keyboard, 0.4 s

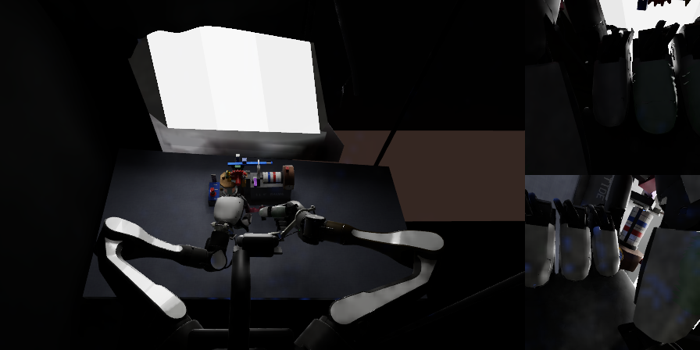R 23 972 517, -89 5 46, -30 -81 -50, 27, tips 29 100 70, 32 48 74, 19 75 5, 35 73 -7, 50 72 -24. L -35 995 529, 82 42 39, -19 -44 88, 9, tips 38 -94 64, 37 -59 67, 19 -76 8, 34 -73 -5, 46 -74 -24. Camera 1137, 1 82 57, 100 -2 0

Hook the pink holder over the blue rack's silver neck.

R> r3 w5 i5 e13 j4 z6 L> x9
